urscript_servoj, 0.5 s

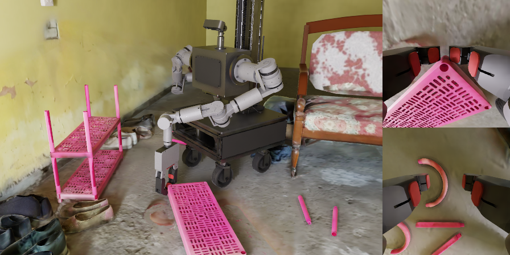R joints -122 50 -37 -103 -42 78 -30, -423 -415 103, -25 10 -96, 33 94 1, 106. L joints 30 115 -20 -17 130 -71 -160, 425 80 36, 4 -2 -100, -92 -40 -3, 3. Camera 1239 1547 1042, -52 -78 -34, -83 56 0
servoj([-2.1284, 0.8649, -0.6467, -1.8010, -0.7281, 1.3619, -0.5153]) # right
rq_move(0) # right
servoj([0.5267, 2.0118, -0.3427, -0.2984, 2.2737, -1.2367, -2.7882]) # left
rq_move(249) # left

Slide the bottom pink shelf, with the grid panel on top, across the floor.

servoj([-2.1269, 0.8661, -0.6449, -1.7929, -0.7310, 1.3641, -0.5171]) # right
rq_move(1) # right
servoj([0.5042, 2.0163, -0.1102, -0.2934, 2.0482, -1.1466, -2.8346]) # left
rq_move(255) # left
